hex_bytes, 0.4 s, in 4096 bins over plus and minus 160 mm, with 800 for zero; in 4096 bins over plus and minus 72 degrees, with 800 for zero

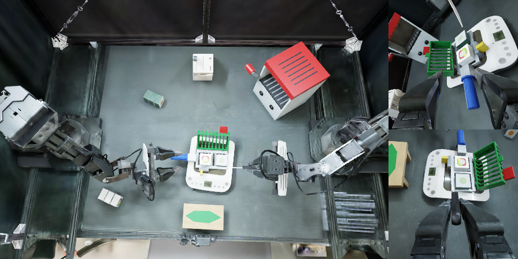R 167 848 146, -76 63 13, 6 -12 99, 9. L -54 884 175, 94 28 19, -6 69 -72, 46. Camera 990, 0 95 30, 100 0 0

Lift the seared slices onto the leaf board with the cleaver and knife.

800800800800800800FFF7265E38A77387B0561406
